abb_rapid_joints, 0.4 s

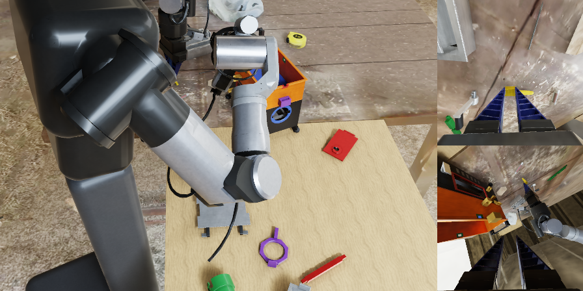R joints -39 -27 34 -123 -48 63 114, 360 119 264, 28 77 -57, -74 55 39, 28. L joints -57 80 -85 -92 87 51 55, 299 392 18, -2 0 -100, 11 -99 0, 23. Camera -108 -718 895, 32 61 -73, 89 -46 0
T_ROB_R: MoveAbsJ [-38.6,-26.7,34.1,-122.7,-48.0,63.3,114.4], vmax, fine, tool0;
T_ROB_R: g_MoveTo 28.4;
T_ROB_L: MoveAbsJ [-56.8,79.6,-85.3,-91.7,87.0,50.8,55.0], vmax, fine, tool0;
T_ROB_L: g_MoveTo 23.5;

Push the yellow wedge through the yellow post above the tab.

T_ROB_R: g_MoveTo 28.6;
T_ROB_L: MoveAbsJ [-57.7,89.1,-84.3,-106.8,73.9,43.4,41.9], vmax, fine, tool0;
T_ROB_L: g_MoveTo 0.0;
